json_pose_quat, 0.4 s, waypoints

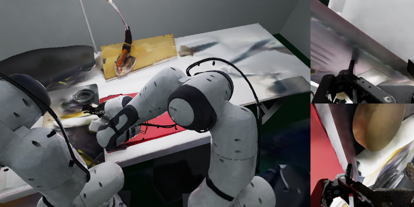R 403 341 134, 28 67 -69, -13 74 66, 88. L 247 537 115, 23 -50 -84, 60 75 -28, 88. Camera -103 -2 957, 58 3 -81, 5 -100 0
{"right": {"position": [0.403, 0.341, 0.134], "rotation": [0.158, -0.011, 0.918, 0.363], "gripper": 0.088}, "left": {"position": [0.247, 0.537, 0.115], "rotation": [0.193, 0.280, 0.916, -0.213], "gripper": 0.088}}

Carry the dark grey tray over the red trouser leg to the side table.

{"right": {"position": [0.440, 0.263, 0.146], "rotation": [0.173, 0.039, 0.915, 0.363]}, "left": {"position": [0.297, 0.427, 0.120], "rotation": [0.198, 0.288, 0.910, -0.224]}}
